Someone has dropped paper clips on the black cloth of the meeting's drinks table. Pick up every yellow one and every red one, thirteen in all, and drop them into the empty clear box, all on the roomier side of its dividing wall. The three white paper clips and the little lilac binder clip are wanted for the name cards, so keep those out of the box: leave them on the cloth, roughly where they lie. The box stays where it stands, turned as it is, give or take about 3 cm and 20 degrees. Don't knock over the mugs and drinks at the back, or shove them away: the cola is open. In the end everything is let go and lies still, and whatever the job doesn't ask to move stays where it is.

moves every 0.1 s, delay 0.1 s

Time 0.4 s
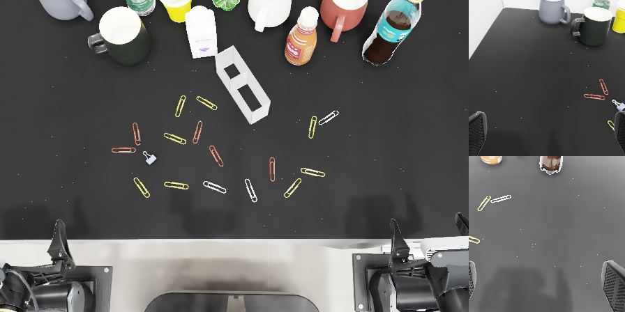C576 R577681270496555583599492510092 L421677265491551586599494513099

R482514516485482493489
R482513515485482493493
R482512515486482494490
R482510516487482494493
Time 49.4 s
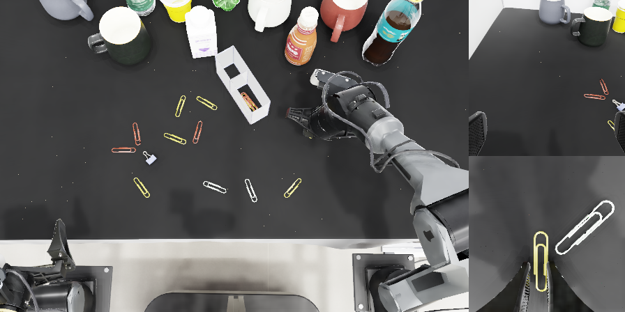C576 R542725320489598518595516474010 L421677265491551586599494513099

R499493499500497500500
R496481500501493500500
R494470501502490499500
R494471502502492500500
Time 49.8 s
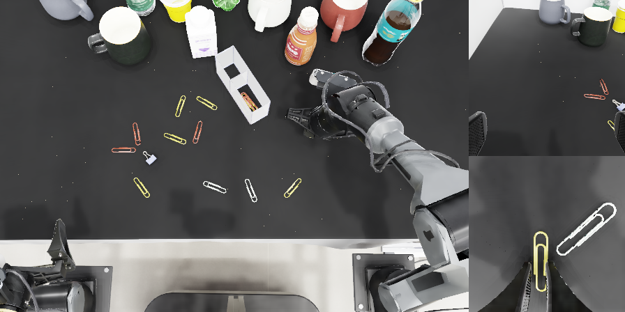C576 R542724320489598518596515477009 L421677265491551586599494513099

R496477502503495500500
R497484501502497501500
R497487502
R498487502
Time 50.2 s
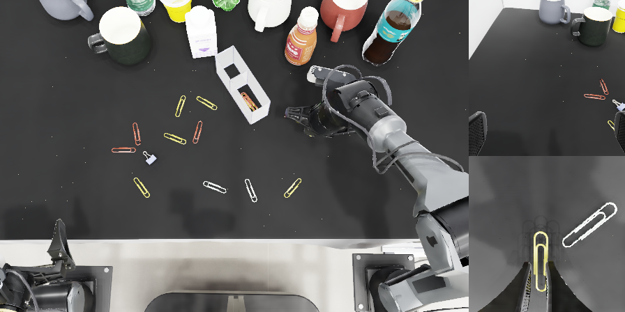C576 R541721320488598517597515481009 L421677265491551586599494513099

R498487502
R498489502
R499493501
R499497500
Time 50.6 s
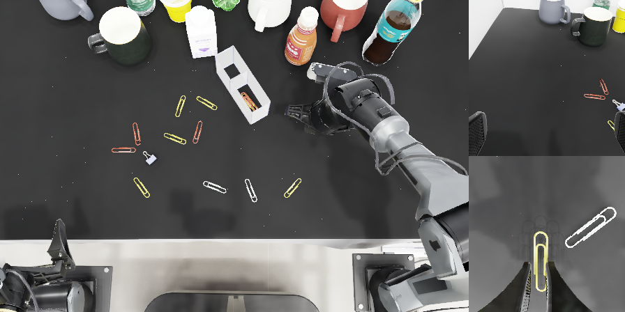C576 R541718321488597519597516483009 L421677265491551586599494513099

hold
hold
hold
R496492502502497500500
R493485503502494499500
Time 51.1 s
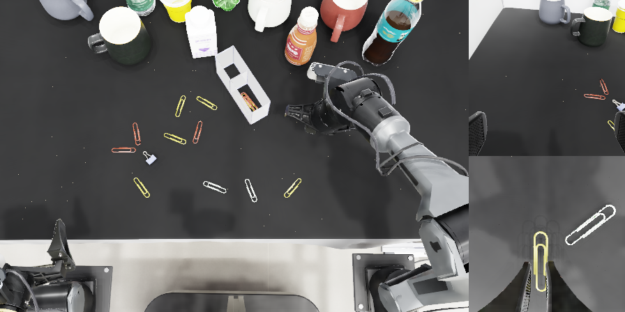C576 R541717320487597518597516484009 L421677265491551586599494513099

R487477506503491499500
R482472508503489499500
R479471508503488498500
R478471509504488498500
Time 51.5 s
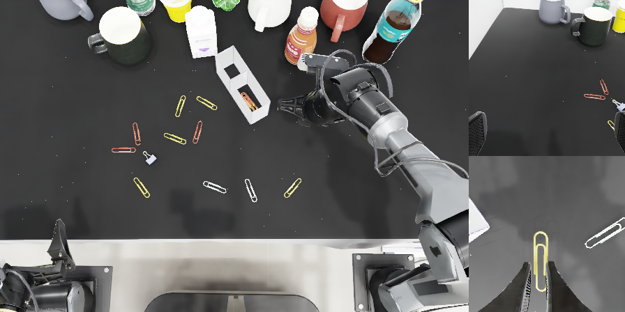C576 R535709323485597521598517493009 L421677265491551586599494513099

R477475510503488498500
R476479511503488497500
R474484512502488497500
R472487513502488497500
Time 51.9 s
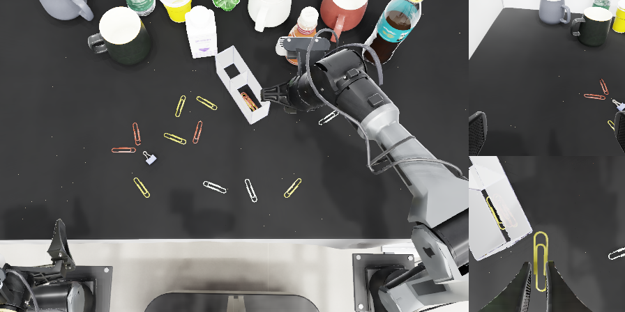C576 R526699327481595524598517508009 L421677265491551586599494513099

R470493514502488497500
R471499513503489497500
R479504510502492497500
R486512508501493497500
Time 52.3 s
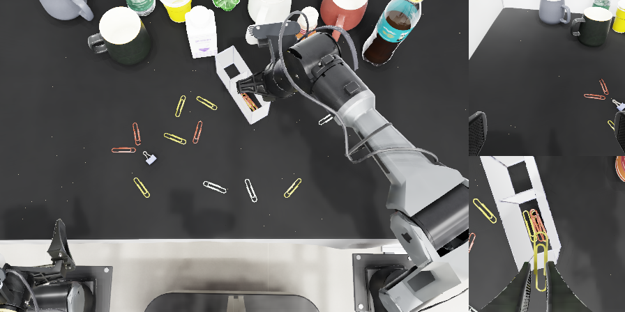C576 R515694331479594525596516521009 L421677265491551586599494513099

R490516507501493497500
R492518506501494497500
R492517507501495498500
R493513507502496499500
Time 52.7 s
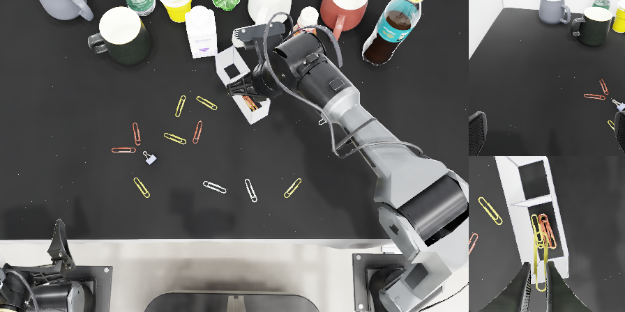C576 R512698332479595523595514528009 L421677265491551586599494513099

R495512507502496499500
R496512506502496499500
R497514505502496499500
R497515504502496499500
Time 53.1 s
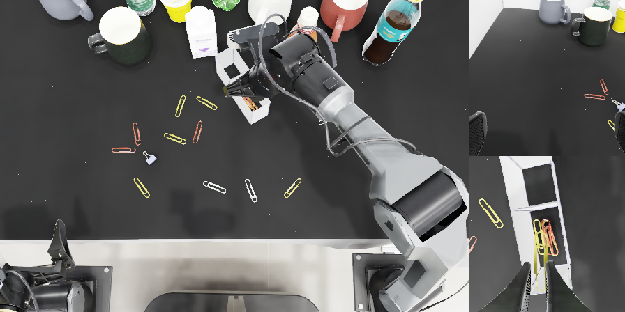C576 R510700333478595524594514532009 L421677265491551586599494513099

R498516503501496499500
R499514501
R500512501
R500510501
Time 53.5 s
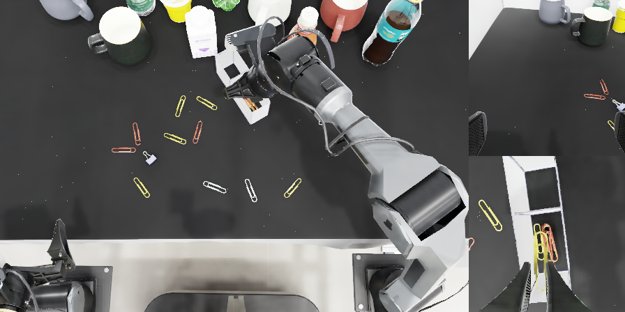C576 R510701334477594525592513536009 L421677265491551586599494513099

R500510501
R500510501
R500510501
R500508501
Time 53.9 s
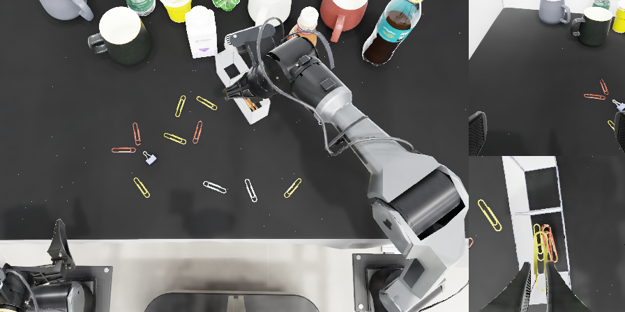C576 R510702334477594525592513536009 L421677265491551586599494513099

R500505500
hold
hold
hold
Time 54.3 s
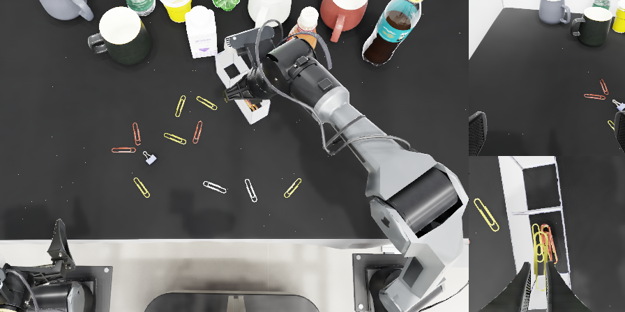C576 R510704334478594524592513536009 L421677265491551586599494513099

hold
R500499500500500500511
R500500500500500500511
R500500500500500500507
hold
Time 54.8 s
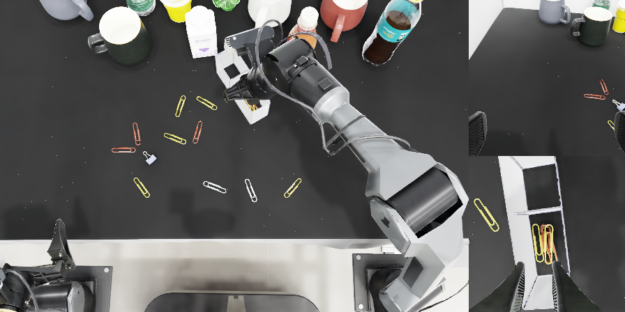C576 R510704334478594524592513536019 L421677265491551586599494513099

hold
hold
R495493497499505500500
R490487495497510501500
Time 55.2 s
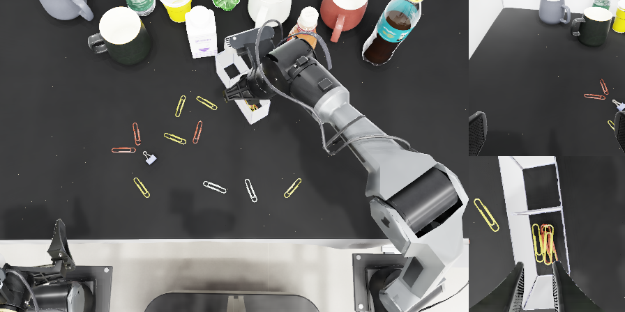C576 R510704334478594524592513536019 L421677265491551586599494513099

R480486490496516502500
R472489485495518502500
R468498482494519501500
R467505481494520501500
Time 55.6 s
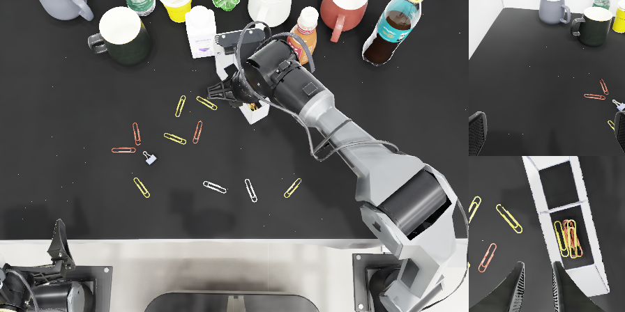C576 R502701330479595524596516521019 L421677265491551586599494513099

R469511482494520501500
R469514484494521502500
R471516486494520502500
R475516487495518501500
